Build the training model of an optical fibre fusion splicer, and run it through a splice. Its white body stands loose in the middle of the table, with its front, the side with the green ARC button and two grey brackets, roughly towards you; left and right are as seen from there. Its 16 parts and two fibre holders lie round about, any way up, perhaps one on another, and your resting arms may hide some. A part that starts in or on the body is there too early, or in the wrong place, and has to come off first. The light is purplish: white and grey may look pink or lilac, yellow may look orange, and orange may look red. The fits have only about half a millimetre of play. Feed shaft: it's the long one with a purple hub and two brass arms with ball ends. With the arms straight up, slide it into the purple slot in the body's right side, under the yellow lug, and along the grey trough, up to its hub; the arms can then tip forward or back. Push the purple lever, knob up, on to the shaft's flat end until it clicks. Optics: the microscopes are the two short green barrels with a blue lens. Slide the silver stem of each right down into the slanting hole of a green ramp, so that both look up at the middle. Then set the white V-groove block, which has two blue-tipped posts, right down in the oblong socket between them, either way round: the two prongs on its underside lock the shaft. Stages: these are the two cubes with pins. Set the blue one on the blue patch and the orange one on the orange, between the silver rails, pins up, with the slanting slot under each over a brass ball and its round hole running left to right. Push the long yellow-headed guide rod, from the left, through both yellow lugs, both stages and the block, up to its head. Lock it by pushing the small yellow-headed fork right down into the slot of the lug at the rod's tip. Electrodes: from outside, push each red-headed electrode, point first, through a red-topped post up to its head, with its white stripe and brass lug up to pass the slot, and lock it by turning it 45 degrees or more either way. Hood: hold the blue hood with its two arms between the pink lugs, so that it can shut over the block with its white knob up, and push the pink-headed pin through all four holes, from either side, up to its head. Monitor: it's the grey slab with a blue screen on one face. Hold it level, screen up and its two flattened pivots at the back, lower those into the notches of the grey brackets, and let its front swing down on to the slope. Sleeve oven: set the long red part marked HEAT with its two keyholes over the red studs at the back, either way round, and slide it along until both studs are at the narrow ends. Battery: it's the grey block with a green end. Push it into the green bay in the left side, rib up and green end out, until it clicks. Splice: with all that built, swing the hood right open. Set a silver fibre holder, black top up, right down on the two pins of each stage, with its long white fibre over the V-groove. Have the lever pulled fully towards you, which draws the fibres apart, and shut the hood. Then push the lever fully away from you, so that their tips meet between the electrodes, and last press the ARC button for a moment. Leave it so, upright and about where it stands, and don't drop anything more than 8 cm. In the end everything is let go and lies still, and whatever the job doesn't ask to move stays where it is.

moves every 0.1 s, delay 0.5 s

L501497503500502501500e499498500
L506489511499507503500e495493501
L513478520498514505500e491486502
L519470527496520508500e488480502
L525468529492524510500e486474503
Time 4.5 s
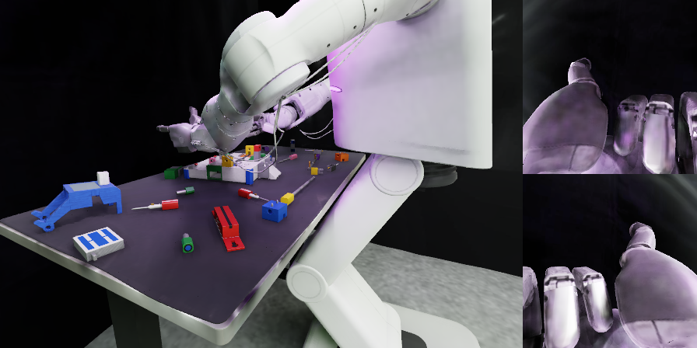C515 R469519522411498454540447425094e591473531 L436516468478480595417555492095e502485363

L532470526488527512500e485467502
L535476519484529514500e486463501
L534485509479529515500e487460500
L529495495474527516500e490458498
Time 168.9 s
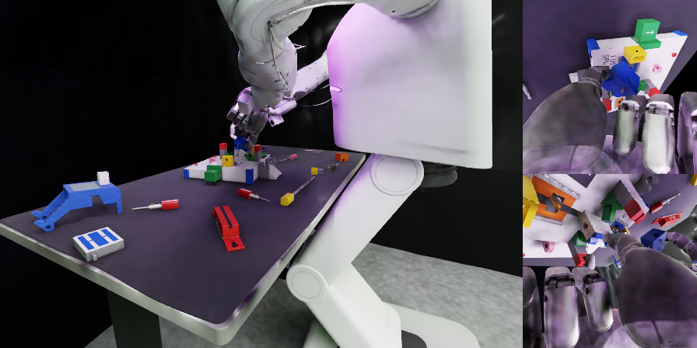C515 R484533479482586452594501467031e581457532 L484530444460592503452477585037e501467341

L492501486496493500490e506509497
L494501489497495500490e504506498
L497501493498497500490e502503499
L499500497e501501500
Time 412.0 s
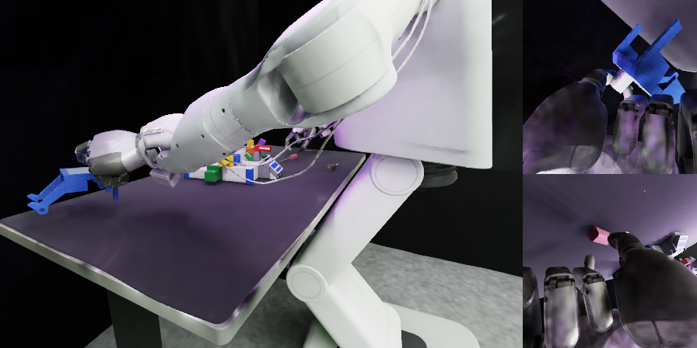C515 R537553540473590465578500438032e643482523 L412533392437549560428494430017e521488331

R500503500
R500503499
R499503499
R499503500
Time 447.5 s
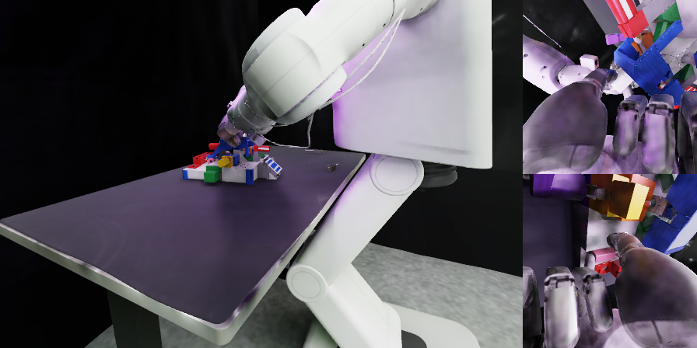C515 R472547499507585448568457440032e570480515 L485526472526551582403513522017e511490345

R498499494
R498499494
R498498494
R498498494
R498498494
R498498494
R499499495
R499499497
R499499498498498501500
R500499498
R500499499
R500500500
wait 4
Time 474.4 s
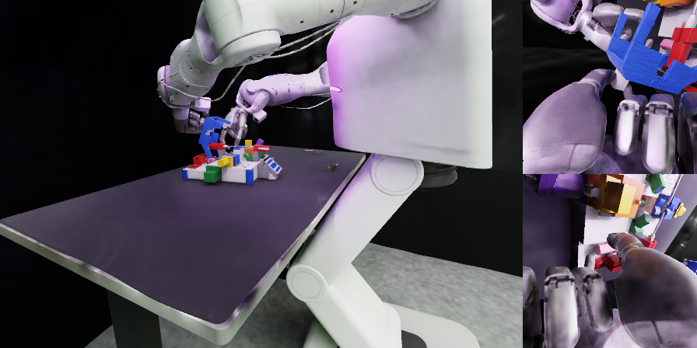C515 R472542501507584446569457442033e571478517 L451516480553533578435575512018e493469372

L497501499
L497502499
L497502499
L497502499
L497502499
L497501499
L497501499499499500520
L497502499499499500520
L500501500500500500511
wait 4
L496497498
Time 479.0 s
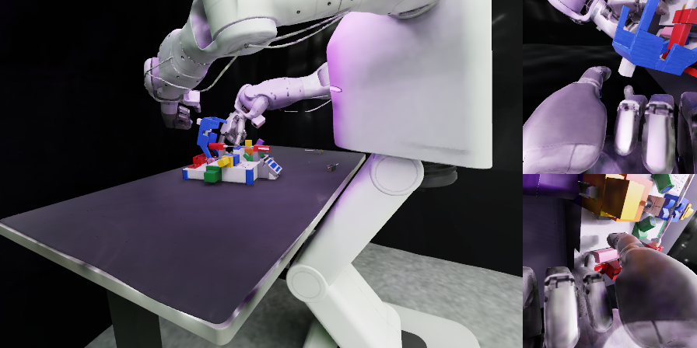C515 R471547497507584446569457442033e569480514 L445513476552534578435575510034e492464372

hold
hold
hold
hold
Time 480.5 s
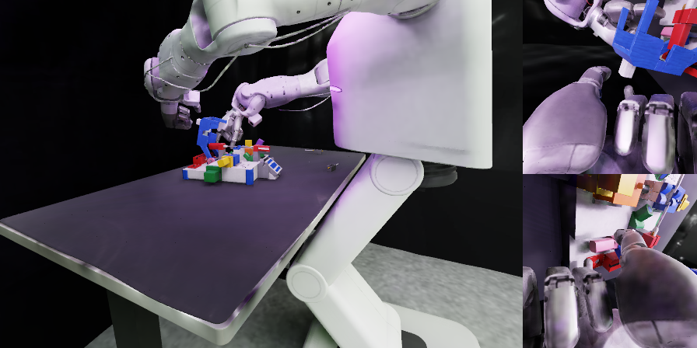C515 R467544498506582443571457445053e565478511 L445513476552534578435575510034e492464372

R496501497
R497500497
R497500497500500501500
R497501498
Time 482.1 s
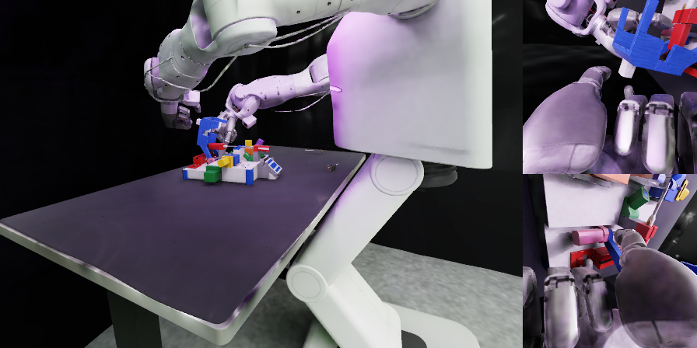C515 R461545492505581442572457445053e560477505 L445513476552534578435575510034e492464372

hold
hold
hold
hold
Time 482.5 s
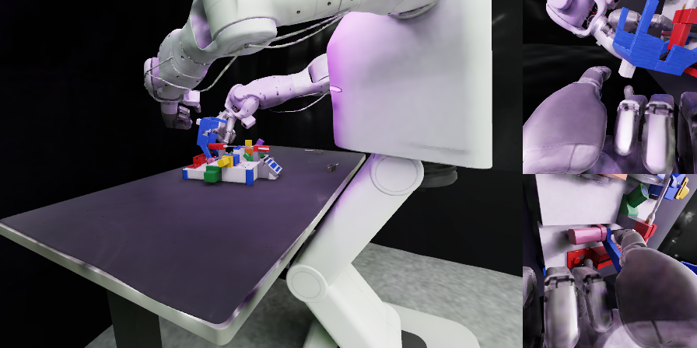C515 R460545491504581441572457446053e559476504 L445513476552534578435575510034e492464372

R500500500
R499500498
R499501498
R499500497
R499500497
R499500498
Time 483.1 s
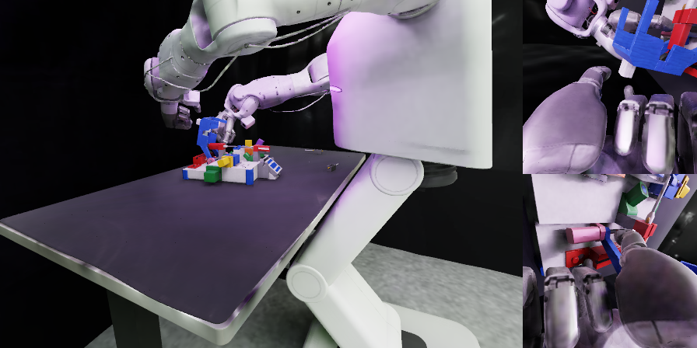C515 R460545490504581442572457446053e559476503 L445513476552534578435575510034e492464372

R499500498
R499500497
R500500497
hold
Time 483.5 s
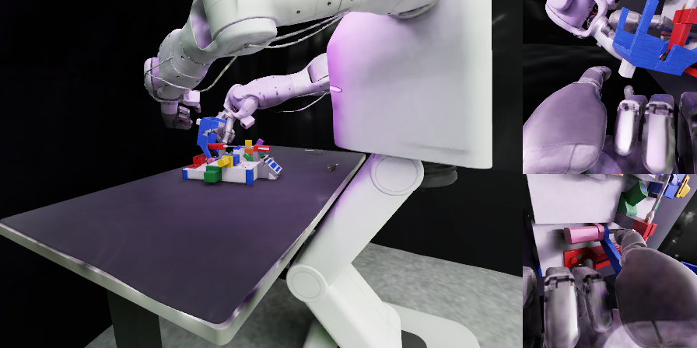C515 R460545489504581442572457445053e559476503 L445513476552534578435575510034e492464372

hold
hold
hold
R501498502
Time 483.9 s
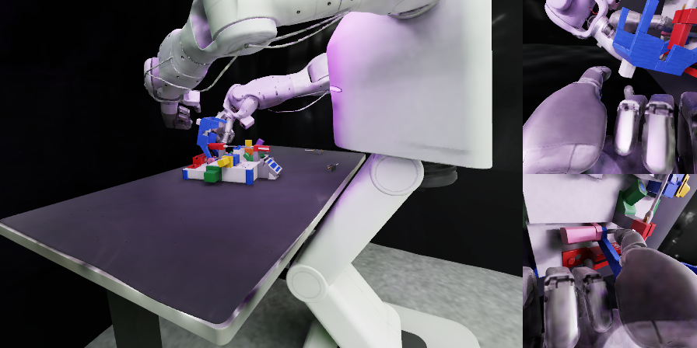C515 R459545489504581442572458445053e558476502 L445513476552534578435575510034e492464372

R502497505
R502497508
R502497508
R501498505
R501495507
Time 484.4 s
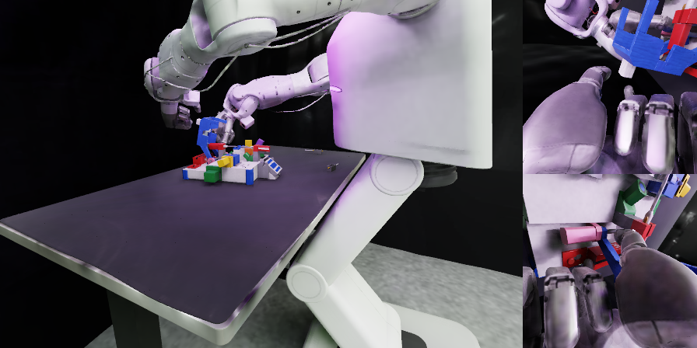C515 R460545489504581442572457445053e559477503 L445513476552534578435575510034e492464372

R502492509
R503491511
R503490512
R502494508
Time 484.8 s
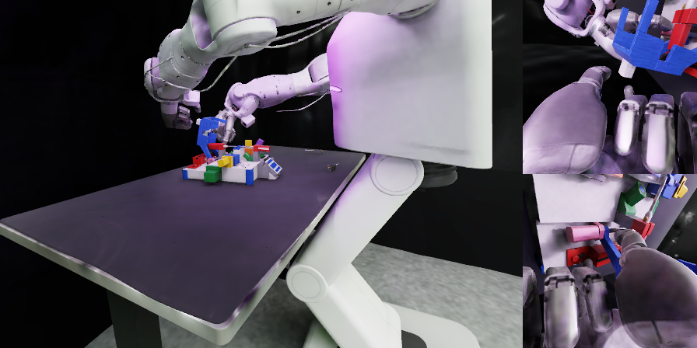C515 R460544491504581442572457445053e560476505 L445513476552534578435575510034e492464372

R501499503
hold
hold
hold
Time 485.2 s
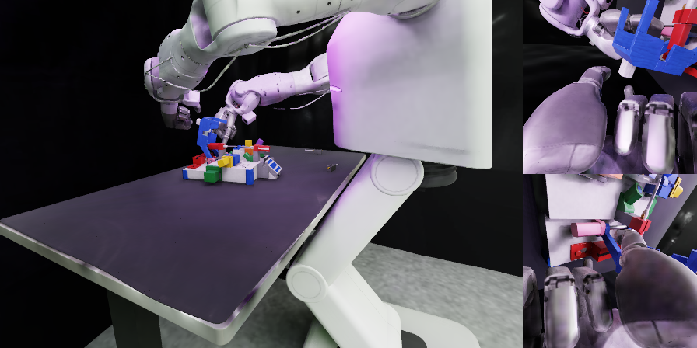C515 R461540495504581441572457446053e561475507 L445513476552534578435575510034e492464372

R501500500498500501500e502502501
R504500498495500504500e511509506
R508497500491500508500e522518513
R512491506489502512500e532523517
R515485515491503514500e539524518
R517479524493504515500e541522517
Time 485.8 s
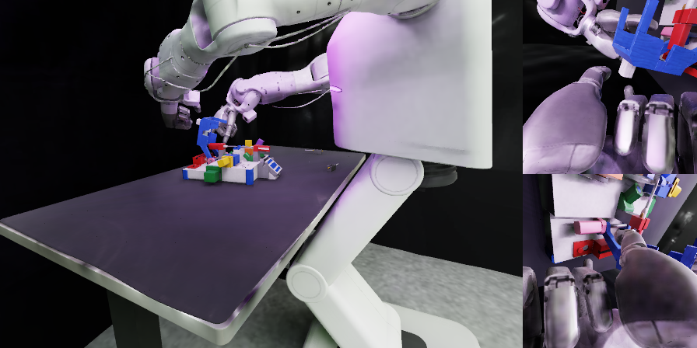C515 R462539495503580440573457446053e564477509 L445513476552534578435575510034e492464372

R517477529496504515500e539517514
R516480527499503512500e533512511
R511487518500502507500e521506506
R505494507500501503500e509502503
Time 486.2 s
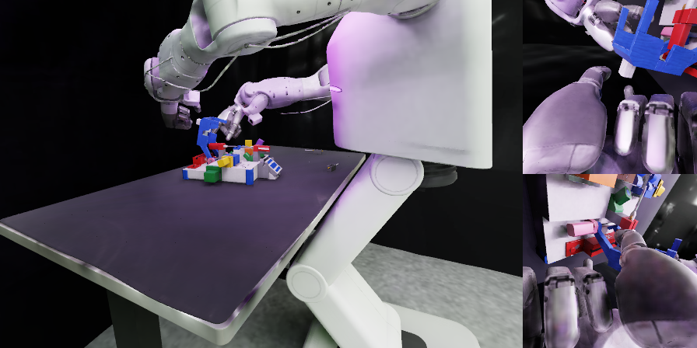C515 R466535497490571430579463450053e574483515 L445513476552534578435575510034e492464372

R501498501
R500500501
hold
hold
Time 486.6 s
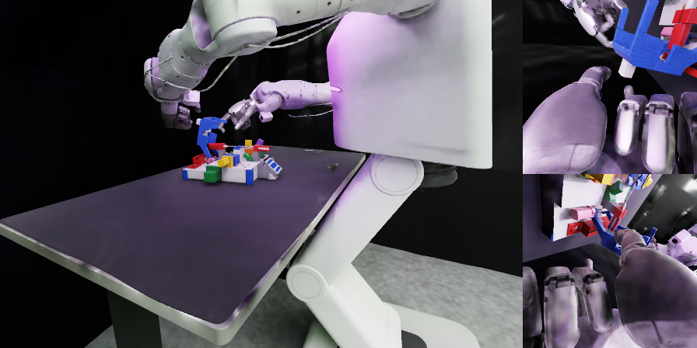C515 R471526507475565429581475448053e586489519 L445513476552534578435575510034e492464372

R508501504499500500500e507502502
R528506513496500498500e524505507
R553510524494500495500e544505512
R572510529494499494500e559502514
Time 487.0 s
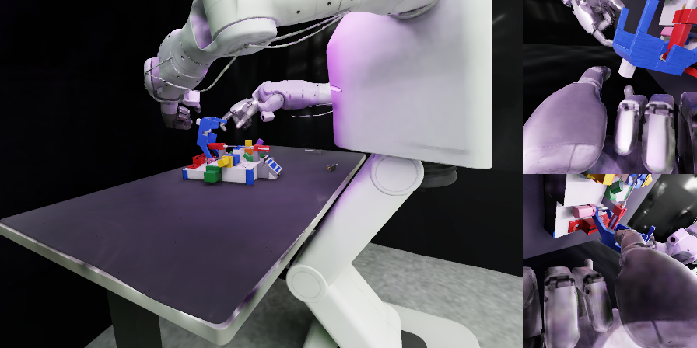C515 R472526508474565429581475448053e589490520 L445513476552534578435575510034e492464372

R582505527496498493500e566494514
R584498520497496492500e566486512
R576494512499494492500e556479510
R559493504500494493500e542479507
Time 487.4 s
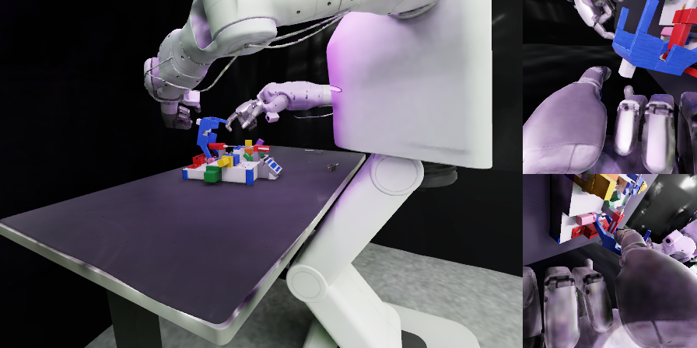C515 R484527513476562425581470449053e599490522 L445513476552534578435575510034e492464372

R535494501500496495500e524485504
R513498500e508494502
R502500500
hold
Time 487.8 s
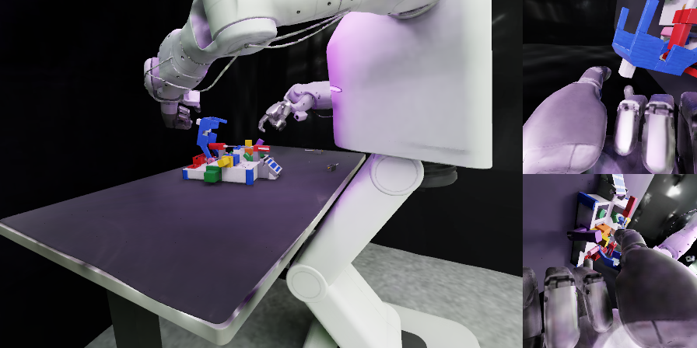C515 R517527521487560421580459456053e622487527 L445513476552534578435575510034e492464372

hold
hold
R501504499501500500500e502500499
R504516495505500499500e506501497
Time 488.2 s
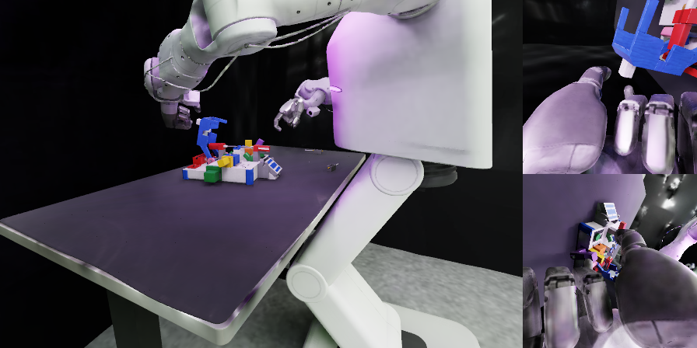C515 R526525521493561421580456459053e630482529 L445513476552534578435575510034e492464372

R509531489510501498500e511503495
R513542484514503498500e516504492
R517545479516503499500e520504490
R520543474516503500500e522503489
R521537468516503502500e524501487
R521526463514503505500e525499487
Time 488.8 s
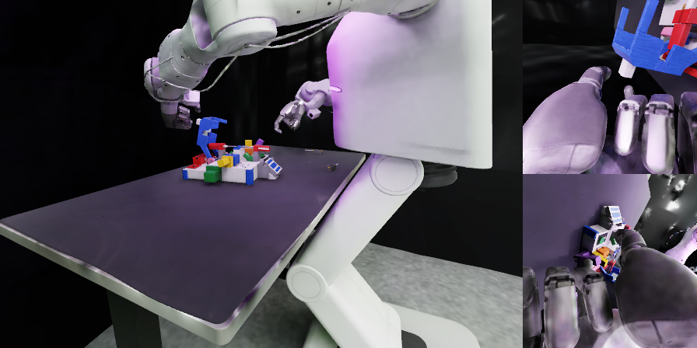C515 R528532519493567426579459455053e633483527 L445513476552534578435575510034e492464372

R521514460511503508500e526496487
R519503459509504510500e525494487
R517494460506505510500e523493488
R515486464502506510500e520492490
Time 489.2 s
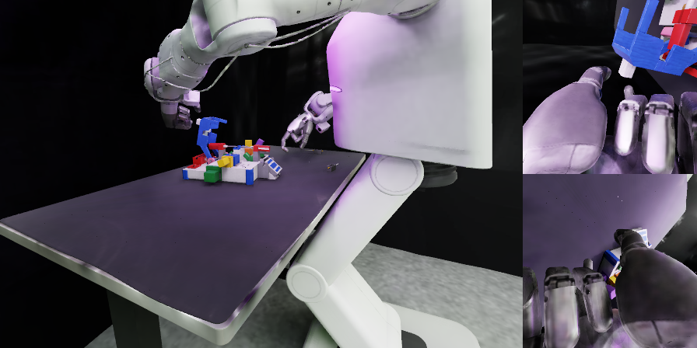C515 R535550508489583446577473442053e642484523 L445513476552534578435575510034e492464372

R512484471500505509500e516492492
R509486479500504507500e511494494
R505491488499503504500e507496497
R502497496e502498499
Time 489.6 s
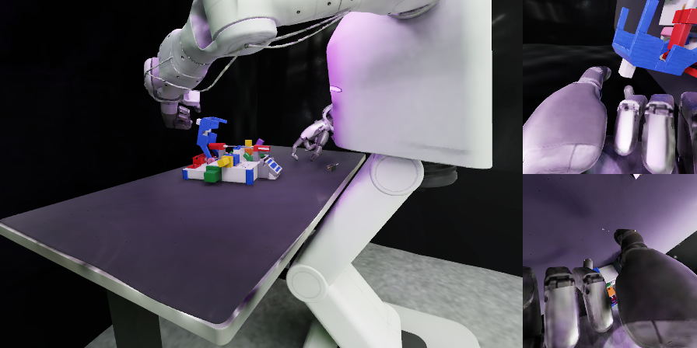C515 R543552491473587459576493435053e652482518 L445513476552534578435575510034e492464372

hold
hold
hold
hold
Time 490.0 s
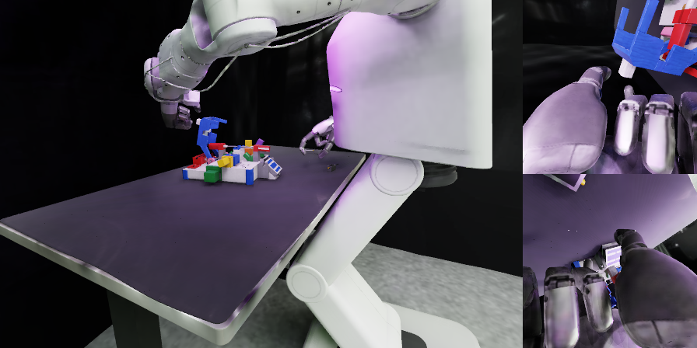C515 R546545481461584461572501430053e657480515 L445513476552534578435575510034e492464372

R510505503502499498500e502492504
R533515508506496494500e506474511
R548521510509492491500e505463517
R539516506506492492500e501470515
R517506502502496496500e499487507
R503501500
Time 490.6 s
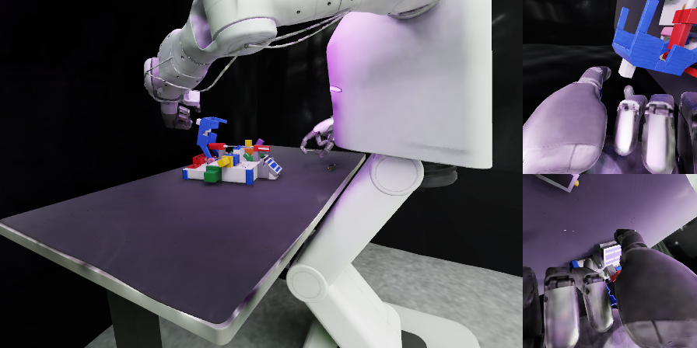C515 R548546482462584462572501431053e658476516 L445513476552534578435575510034e492464372

hold
hold
hold
hold
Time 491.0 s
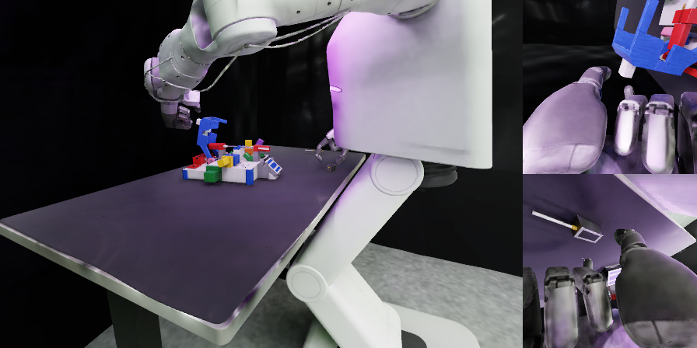C515 R562552485474591467578499437053e659467521 L445513476552534578435575510034e492464372

R500503500500501500477
R500506501501501500477
R500506501501501500491
R499505501
R499505501e507509489
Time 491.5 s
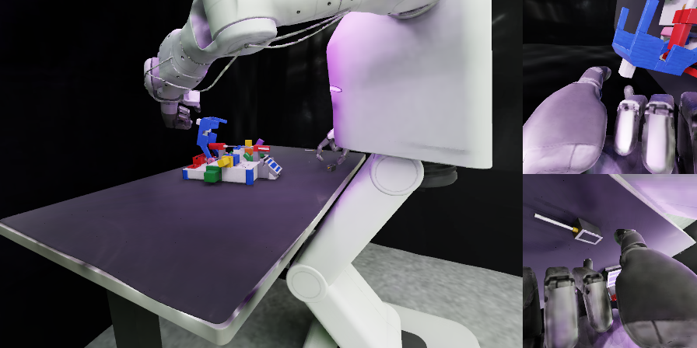C515 R562552485474591466578499437053e659467520 L445513476552534578435575510034e492464372

R500504501500501500500e508509488
R501503500
R500503501
R500503501
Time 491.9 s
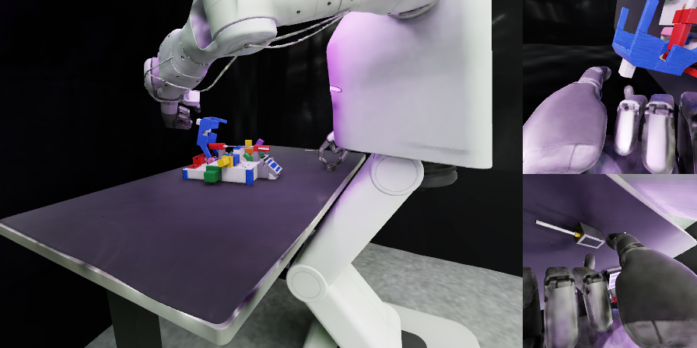C515 R562555485474591467577499436031e660469518 L445513476552534578435575510034e492464372

R501503501
R501503501
R500503501e504505493
R500503501e504505492
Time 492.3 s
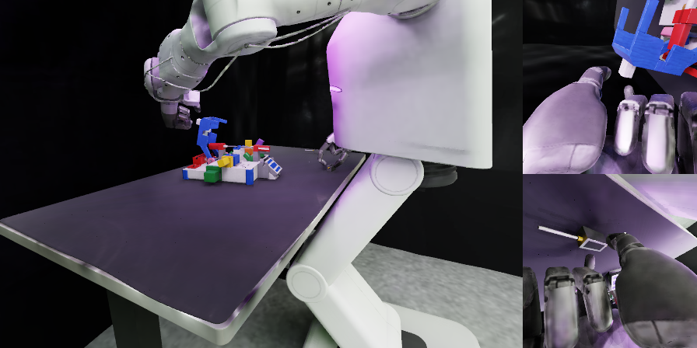C515 R562556486473591468576499435031e662471516 L445513476552534578435575510034e492464372

R501503500
R501502500
R501503501
R500503501
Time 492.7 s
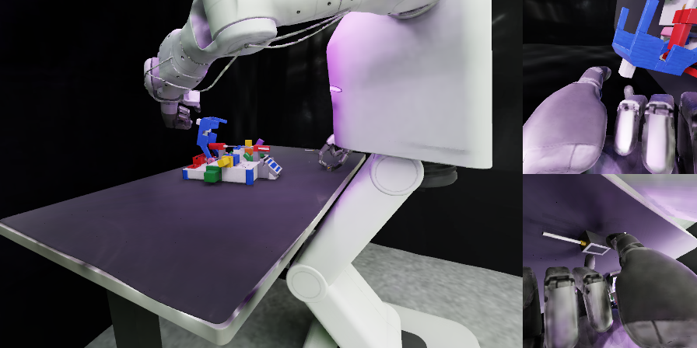C515 R562557486473591468576499435031e662472515 L445513476552534578435575510034e492464372

R500502501
R500502501
hold
hold
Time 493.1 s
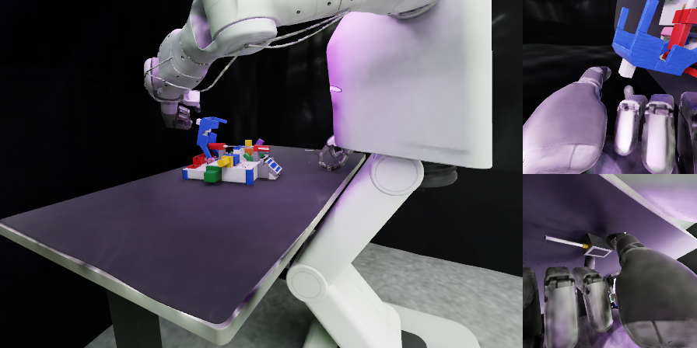C515 R563559486474591468576499435031e663473513 L445513476552534578435575510034e492464372

hold
hold
R500500500501500500476
R500500500500500500476
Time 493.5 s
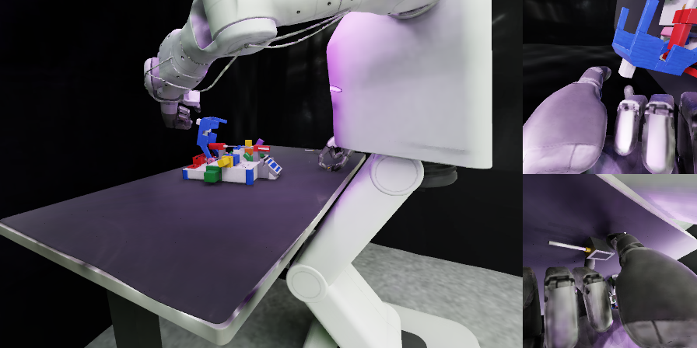C515 R563560486474591468576499435031e663474513 L445513476552534578435575510034e492464372

R500500500500500500493
R500500500500500500493
R500500500500500500493
R498495502
R496490504
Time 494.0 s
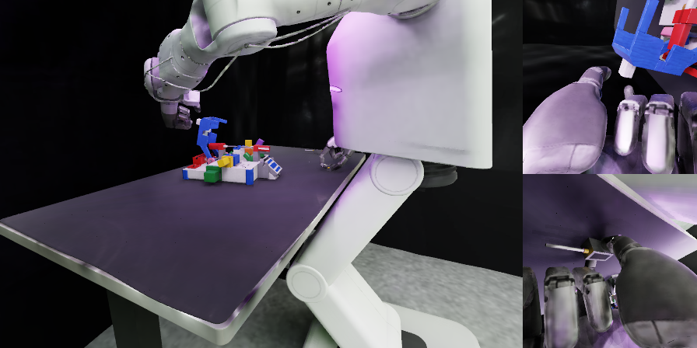C515 R563560486474591468576499435016e663474513 L445513476552534578435575510034e492464372

R495489504
R495489504
R495489504
R497491504
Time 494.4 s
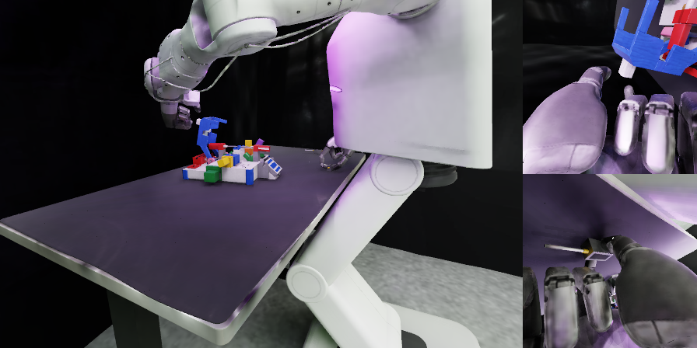C515 R562559487473591468576500435016e663473513 L445513476552534578435575510034e492464372

R499496502e503501496
Re504503494
hold
hold
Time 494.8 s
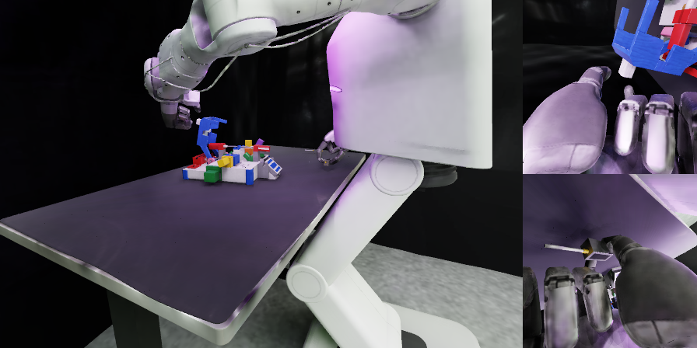C515 R560554489473591468576500435016e662471515 L445513476552534578435575510034e492464372

hold
L502494497495505507500e498490499
L503485486485513519500e495471494
L499482482483513520500e495467493
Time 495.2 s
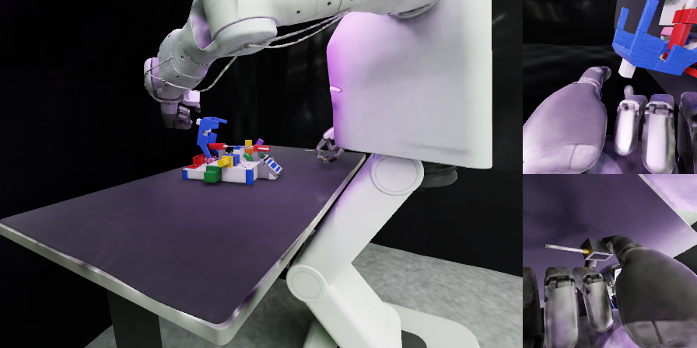C515 R560553489473591468576499435016e663471515 L445513476552534578435575510034e492463372

L497489490492506510500e498484497
L499498498
hold
hold
hold
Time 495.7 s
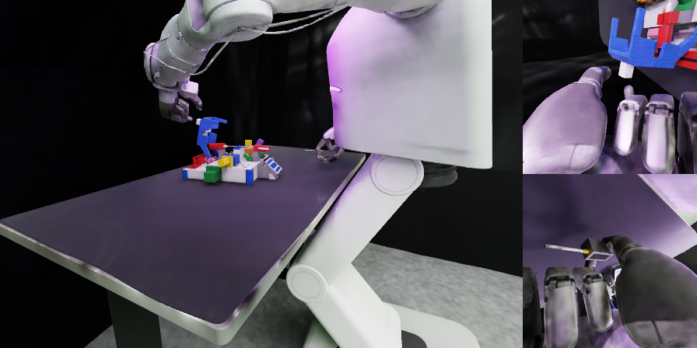C515 R560553489473591468576499435016e663471515 L445508471553557563422563508034e491458370

L503504496498501502500e500498497
L507514485492505506500e500492491
L510525470487508511500e500485485
L515532458485511512500e502482479
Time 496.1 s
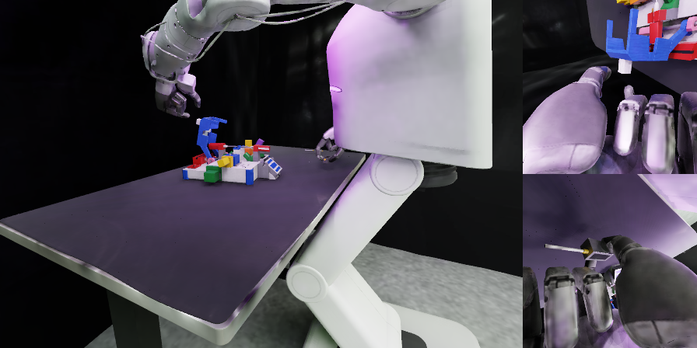C515 R560553489473591468576499435016e663471515 L445508470552559562421561508034e490454369

L516533453485511511500e503483478
L515529457487509508500e503485481
L510518471492506505500e503491487
L504506489498502502500e501497494
hold
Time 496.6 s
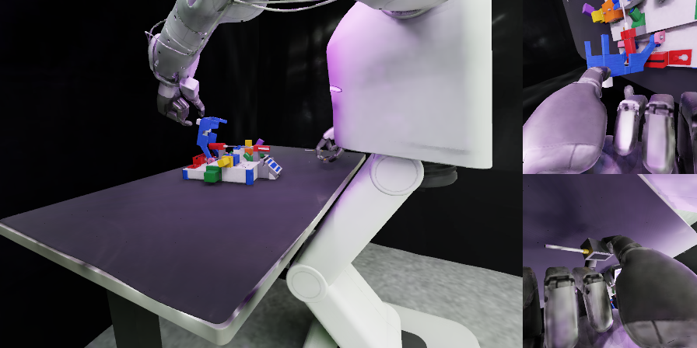C515 R560553489473591468576499435016e663471515 L450518459550575544415552509034e491450364

hold
hold
hold
R496499501500501499490e500505498
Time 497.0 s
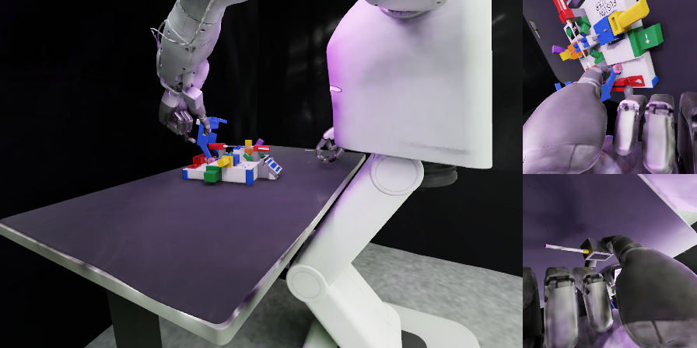C515 R560553489473591468576499435016e663471515 L455527446547583529412546511034e492446359

R485498502500503499490e498517491
R470495503499504500490e494533484
R456490500498504501490e485545479
R446483494496503502490e474552477
R439474487495501503490e462554476
R439466481495498503490e453549478
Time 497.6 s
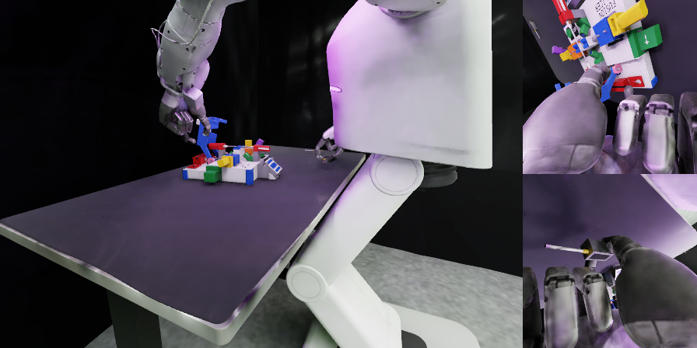C515 R557552489474591468575498434016e661476512 L455527446547583530412546511034e492445358

R444463478496496504490e451539482
R456467480497495504490e457528487
R474478487498496502490e472515492
R490490494e489505497
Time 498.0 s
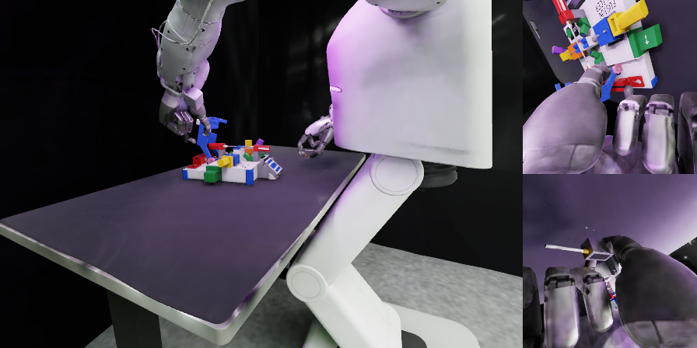C515 R536546487472589465573496432016e652494504 L455527446547583530412546511034e492445358

R498498499
hold
hold
hold
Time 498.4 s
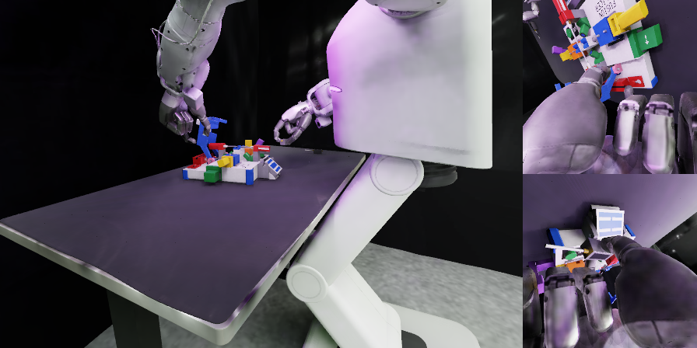C515 R518533479471586459577496437016e637507498 L455527446547583530412546511034e492445358

R492499498500499501490e493503498
R472494493501496503490e473511493
R451487483501492505490e450515488
R442479474502489506490e437513486
R447475471502488505490e440507486
R464480478501492503490e458502490
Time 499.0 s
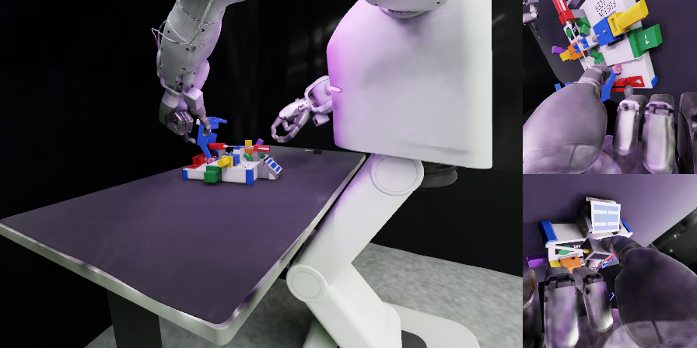C515 R516533478471586459578497437016e630509497 L455527446547583530412546511035e492445358

R486491490501497501490e483500496
R498498498
hold
hold
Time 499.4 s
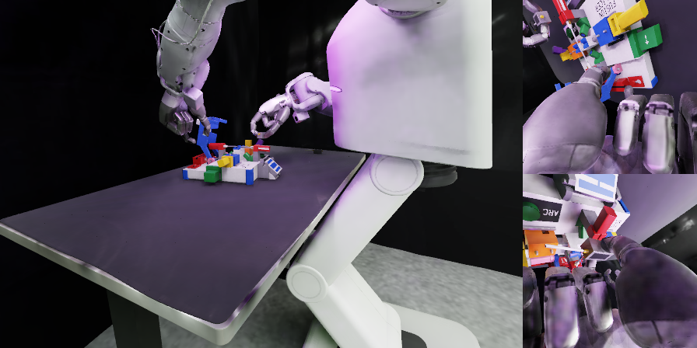C515 R495526469471585457586504450016e614513493 L455527446547583530412546511035e492445358

hold
R495502495500498500490e495498503
R485507482500494500490e482494509
R476512471501490498490e469488516
